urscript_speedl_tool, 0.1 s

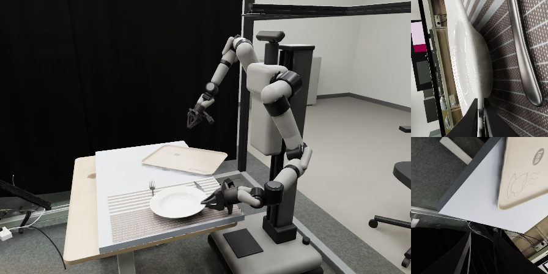R -89 517 1595, -49 84 -23, -34 -43 -84, 24. L -5 587 913, -91 38 17, 37 93 -6, 6. Camera 627, 0 34 94, 100 0 0

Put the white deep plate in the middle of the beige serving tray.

speedl(in_tool([0.000, 0.000, 0.000, 0.00, 0.00, 0.00]), a=5) # right
rq_move(187) # right
speedl(in_tool([-0.004, -0.069, -0.025, 0.02, 0.15, 0.04]), a=5) # left
rq_move(255) # left
